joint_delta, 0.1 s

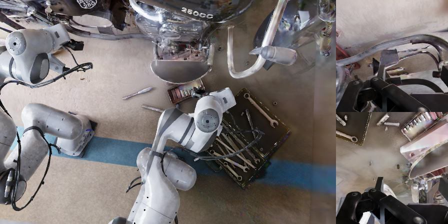R joints -3 -62 -7 -160 -3 126 -9, 351 -312 374, 46 0 -89, -2 100 -1, 89. L joints 2 -62 8 -161 4 126 6, 348 313 366, 45 0 -89, 3 100 1, 88. Camera 76 -234 1447, 13 5 -99, 38 -93 0

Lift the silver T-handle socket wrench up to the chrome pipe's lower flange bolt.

R514499488501485498445500 L490513488503489504484501
